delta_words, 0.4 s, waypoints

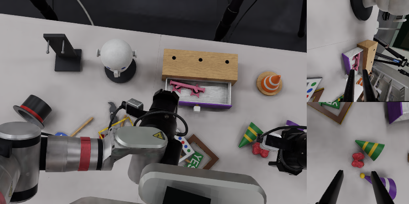R 348 876 77, -29 95 9, 28 0 96, 62. L 47 842 216, 24 69 69, 6 -72 70, 15. Camera 934, 0 97 24, 100 0 0

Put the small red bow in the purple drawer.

R left 13 down 43 away 4 cw 1 open 1 L right 0 open 1
